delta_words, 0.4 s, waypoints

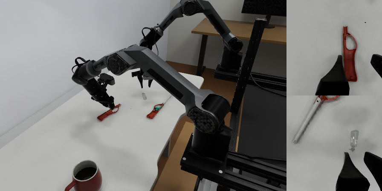R 12 545 952, 0 100 1, -98 1 -19, 35. L -166 549 782, 30 88 37, 77 0 -64, 58. Camera 611, 0 54 84, 100 0 0

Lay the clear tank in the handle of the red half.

R left 4 down 47 near 22 ccw 1 close 1 L right 1 down 1 tipaway 0 close 1
